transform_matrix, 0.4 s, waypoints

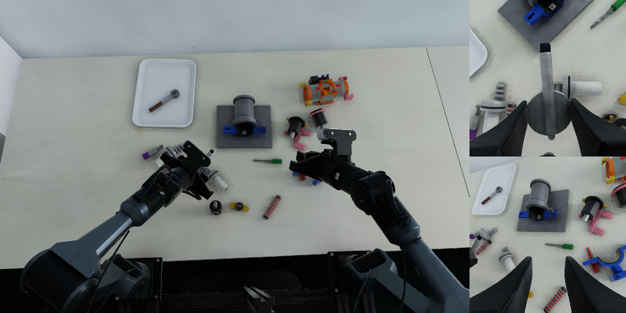R 260 -149 246, 60 33 -73, 9 -93 -35, 31. L 272 128 128, 49 -28 -83, -66 -74 -14, 48. Camera -5 42 993, 34 -2 -94, -3 -100 1
right matrix: 0.794 0.086 0.601 0.260 -0.151 -0.931 0.332 -0.149 0.589 -0.355 -0.727 0.246; gripper: 0.031
left matrix: 0.570 -0.659 0.490 0.272 -0.614 -0.739 -0.279 0.128 0.546 -0.141 -0.826 0.128; gripper: 0.048

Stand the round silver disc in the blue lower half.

right matrix: 0.989 -0.073 0.131 0.289 -0.141 -0.749 0.647 -0.047 0.051 -0.658 -0.751 0.249; gripper: 0.030
left matrix: 0.352 -0.712 0.608 0.295 -0.659 -0.649 -0.379 0.102 0.665 -0.267 -0.698 0.190; gripper: 0.005
